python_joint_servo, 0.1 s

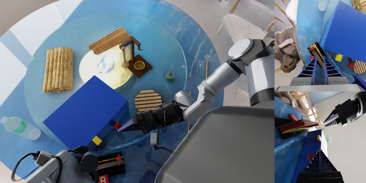R joints -45 -71 90 -116 106 30 -11, 330 -49 138, 45 87 -22, 30 9 95, 0. L joints -92 64 -86 -129 66 75 -29, 358 135 156, 37 3 -93, 39 -91 13, 27. Camera 161 37 825, 31 -34 -89, -74 -67 0
right.servo_j([-0.792, -1.242, 1.579, -2.019, 1.851, 0.527, -0.199])
right.gripper.move(0.000)
left.servo_j([-1.606, 1.122, -1.494, -2.254, 1.159, 1.305, -0.498])
left.gripper.move(0.027)

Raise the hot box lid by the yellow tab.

right.servo_j([-0.638, -1.208, 1.463, -2.180, 1.348, 0.540, -0.451])
left.servo_j([-1.511, 1.321, -1.472, -2.338, 1.004, 1.132, -0.145])
left.gripper.move(0.033)
